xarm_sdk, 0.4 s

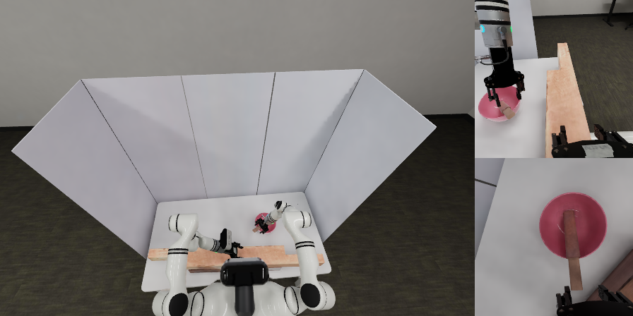R 413 -139 177, 6 32 -95, -83 -51 -23, 50. L 252 -8 241, -2 -71 -70, -100 2 0, 51. Camera -77 34 1421, 66 -4 -75, -5 -100 1
right.set_servo_cartesian([412.7, -138.7, 176.7, -166.5, 13.4, -55.4])
right.set_gripper_position(672)
left.set_servo_cartesian([252.2, -7.7, 241.0, 179.8, -45.3, -91.2])
left.set_gripper_position(680)

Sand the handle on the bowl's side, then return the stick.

right.set_servo_cartesian([413.6, -141.5, 186.2, -166.3, 13.2, -55.3])
right.set_gripper_position(681)
left.set_servo_cartesian([252.3, -7.5, 240.8, 179.9, -45.3, -91.3])
left.set_gripper_position(684)
